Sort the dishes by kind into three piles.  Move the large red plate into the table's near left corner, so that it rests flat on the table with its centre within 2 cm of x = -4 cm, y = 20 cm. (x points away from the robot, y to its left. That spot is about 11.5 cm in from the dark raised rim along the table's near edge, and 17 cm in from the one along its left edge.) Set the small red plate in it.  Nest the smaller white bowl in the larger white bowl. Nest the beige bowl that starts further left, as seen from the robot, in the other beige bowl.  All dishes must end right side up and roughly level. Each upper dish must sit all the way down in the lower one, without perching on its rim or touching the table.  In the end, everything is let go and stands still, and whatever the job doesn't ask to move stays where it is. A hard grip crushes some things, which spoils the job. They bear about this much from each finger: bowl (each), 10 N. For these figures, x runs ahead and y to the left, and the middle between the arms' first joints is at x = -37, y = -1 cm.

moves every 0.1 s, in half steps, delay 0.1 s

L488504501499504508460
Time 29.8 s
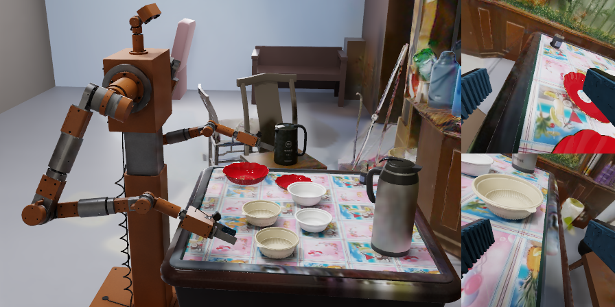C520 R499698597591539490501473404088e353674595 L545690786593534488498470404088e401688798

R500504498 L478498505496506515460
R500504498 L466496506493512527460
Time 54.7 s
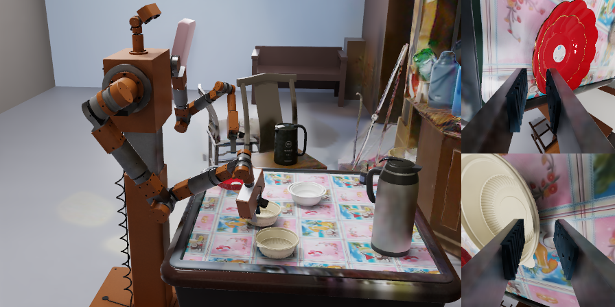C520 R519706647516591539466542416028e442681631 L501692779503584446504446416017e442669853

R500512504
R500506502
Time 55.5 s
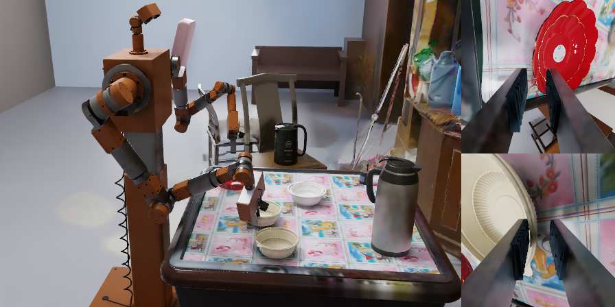C520 R518708648515591538465541416008e442681631 L501692779503584446504446416017e442669853

hold
hold
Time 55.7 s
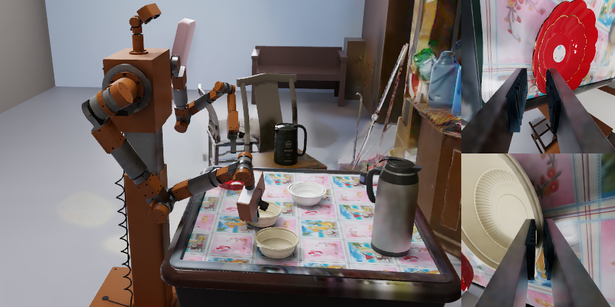C520 R518708648516591538466541416006e442681631 L501692779503584446504446416017e442669853

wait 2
R502480496500500500507
R503462492
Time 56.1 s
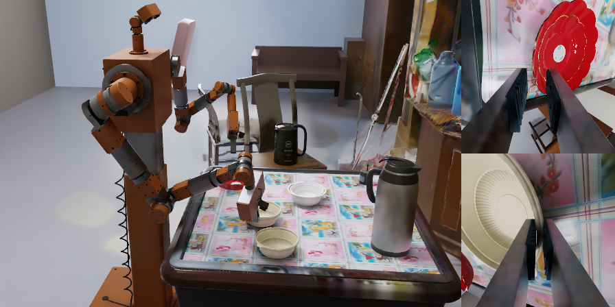C520 R518707648515591538466541415006e443680631 L501692779503584446504446416017e442669853

R510442463
R513430436
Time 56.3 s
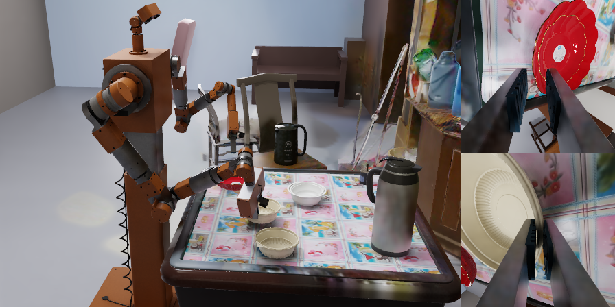C520 R518701646514591539466541415006e447679629 L501692779503584446504446416017e442669853

R519438407
R523454392
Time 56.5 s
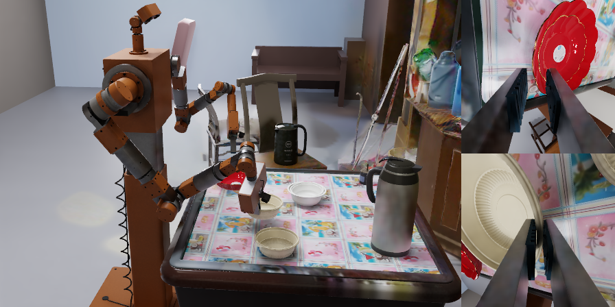C520 R520694636515591539466541416006e452677623 L501692779503584446504446416017e442669853

R522470383
R522480381502502498500
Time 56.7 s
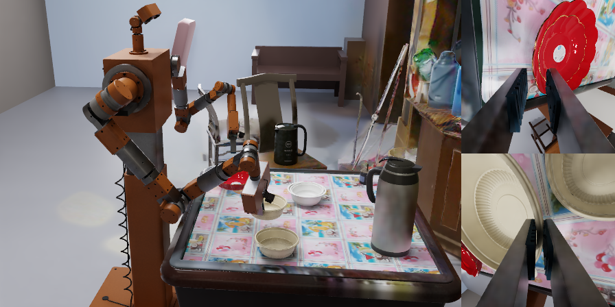C520 R522691624515591538466541416006e456674615 L501692779503584446504446416017e442669853

R521492385
R519500389
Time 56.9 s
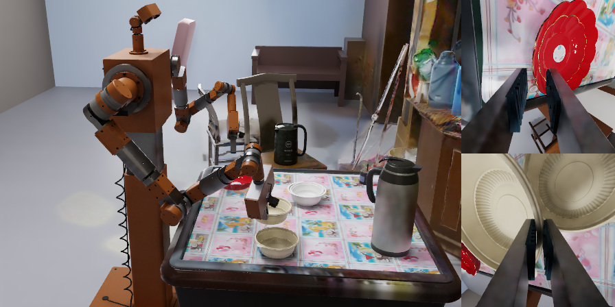C520 R524690612516591539466542416006e458673607 L501692779503584446504446416017e442669853

R513508410
R511512426
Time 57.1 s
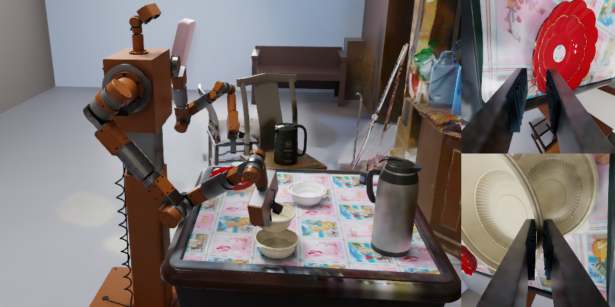C520 R526691602516591539465542416006e459671601 L501692779503584446504446416017e442669853

R506514451502500498500
R504512469
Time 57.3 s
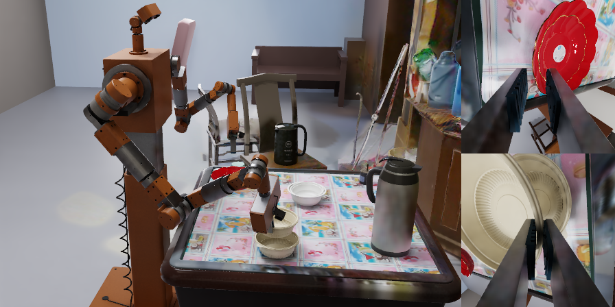C520 R527692597517590539466543416006e459670597 L501692779503584446504446416017e442669853

R502506486
R500502496
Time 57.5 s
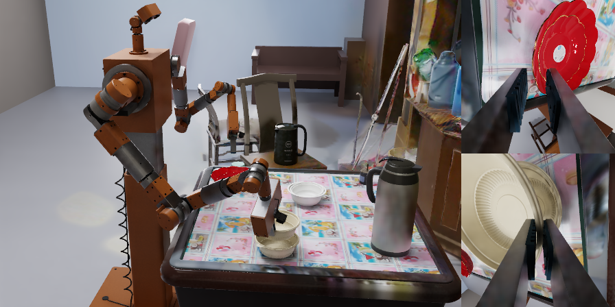C520 R527693595517590540466543416006e459670596 L501692779503584446504446416017e442669853

hold
hold
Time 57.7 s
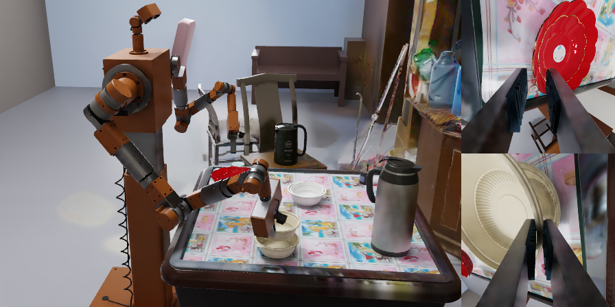C520 R527693595517590540466543416006e458670596 L501692779503584446504446416017e442669853

R498510500498500500500
R498522500
R496530500498500500500
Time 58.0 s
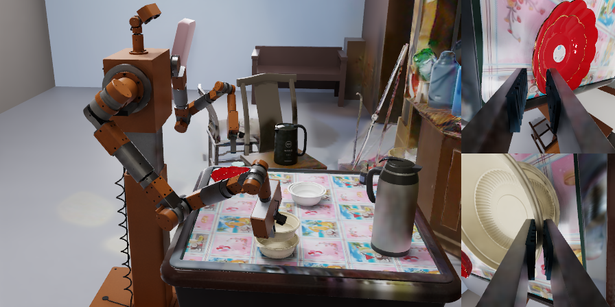C520 R527695595517590539466543416006e457671596 L501692779503584446504446416017e442669853

R496532500496500500500
R498528500
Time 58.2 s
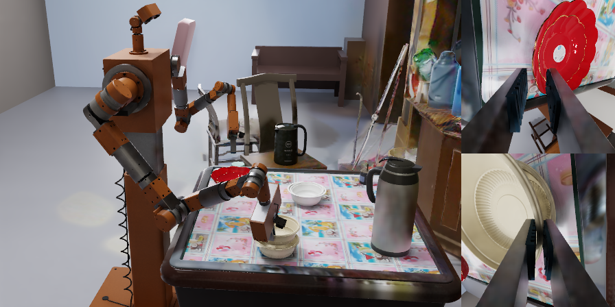C520 R527698594517591538466541416006e456672596 L501692779503584446504446416017e442669853

R500522502
R498514500
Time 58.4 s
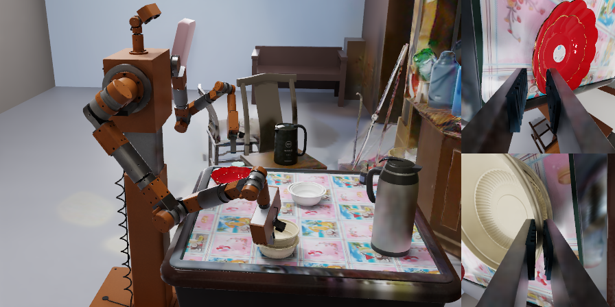C520 R527700594517591537466541415006e455673596 L501692779503584446504446416017e442669853

R498510500
R500506500500500502522
